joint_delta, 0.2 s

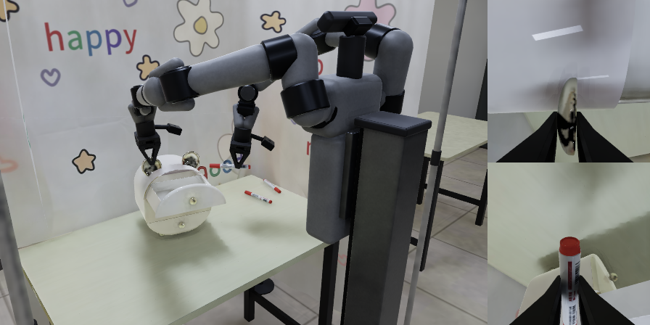R joints -100 9 -109 -81 -61 -41 -9, 395 5 224, 13 6 -99, -72 69 -6, 14. L joints -66 45 -62 -71 -6 -3 -76, 531 253 257, -1 -8 -100, -95 30 -1, 16. Camera -587 808 694, 72 -61 -34, -64 -76 0

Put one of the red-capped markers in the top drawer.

R453490530485510463505486 L501497500502502499494488
